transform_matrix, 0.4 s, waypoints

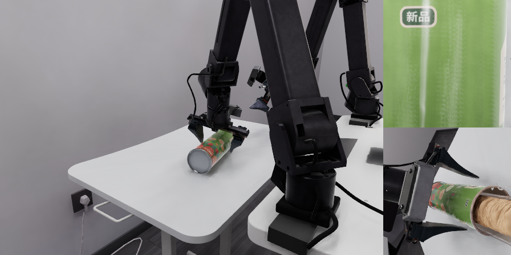R 291 -171 147, 28 94 -21, 46 -32 -83, 87. L 319 31 34, 22 -33 -92, -97 -19 -16, 88. Camera -77 667 326, 58 -76 -30, -80 -60 0
right matrix: 0.843 0.458 0.282 0.291 -0.139 -0.322 0.937 -0.171 0.519 -0.829 -0.208 0.147; gripper: 0.087
left matrix: 0.119 -0.969 0.218 0.319 -0.927 -0.187 -0.326 0.031 0.357 -0.163 -0.920 0.034; gripper: 0.088

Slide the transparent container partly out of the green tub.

right matrix: 0.842 0.459 0.284 0.291 -0.135 -0.331 0.934 -0.171 0.522 -0.825 -0.217 0.146; gripper: 0.088
left matrix: 0.128 -0.969 0.213 0.307 -0.927 -0.193 -0.322 0.047 0.353 -0.156 -0.922 0.078
